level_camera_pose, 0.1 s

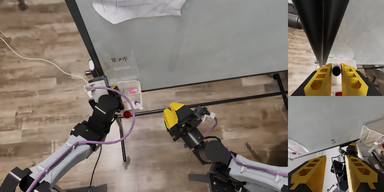R 83 778 192, -60 -5 80, -30 94 -17, 40. L -118 860 286, 6 52 85, 95 -29 11, 16. Camera 1914, 0 96 29, 100 0 0
R521695298440495580470594483040 L471715322506552585595471511016

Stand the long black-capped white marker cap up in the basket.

L469721321504554584596473512000
